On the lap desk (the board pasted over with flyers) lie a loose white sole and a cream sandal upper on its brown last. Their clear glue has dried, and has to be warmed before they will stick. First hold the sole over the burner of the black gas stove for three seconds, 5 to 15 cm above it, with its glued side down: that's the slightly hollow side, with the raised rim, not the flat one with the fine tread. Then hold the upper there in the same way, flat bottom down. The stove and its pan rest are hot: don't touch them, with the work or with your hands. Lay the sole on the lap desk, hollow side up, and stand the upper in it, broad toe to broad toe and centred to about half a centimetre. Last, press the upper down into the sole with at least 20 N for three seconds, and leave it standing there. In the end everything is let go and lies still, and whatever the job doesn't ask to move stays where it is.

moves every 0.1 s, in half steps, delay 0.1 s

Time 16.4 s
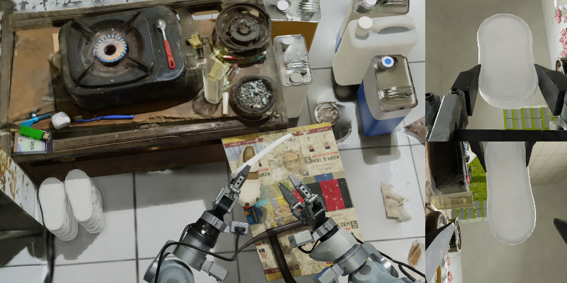C569 R539796344440488579512401494101e639749240 L516787348555485582487596526055e416811220

R498516478476504514500 L446482548514486520490
R498518482477506515500 L446482548513486522490
R496516482477508515500 L443480550513484522490
R494518483478508513500 L446480548514486520490
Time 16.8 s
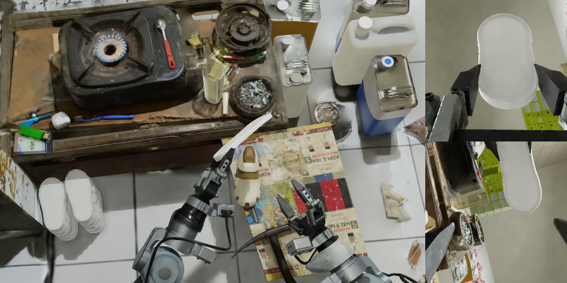C569 R539801340444495583523403510101e640748238 L506783357549484586470589534055e413809225

R493518485478506513500 L446480548511486521490
R492518486477508515500 L443484550511484521490
R492518486479508516500 L444480548513484522490
R485518488479508516500e498518495 L443488550511484523490
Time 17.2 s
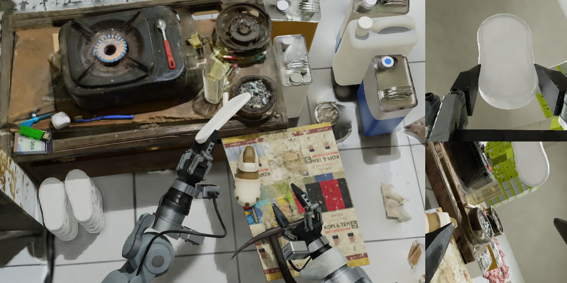C569 R537805337449503586534409523101e640749237 L497780367542483589453580537055e410806230

R486516491479510516500e497520497 L441486551511484521490
R486514491481510517500 L442486549511486521490
R484516490482510515500 L441490551509484522490
R484516492482512515500 L439490550508484524490
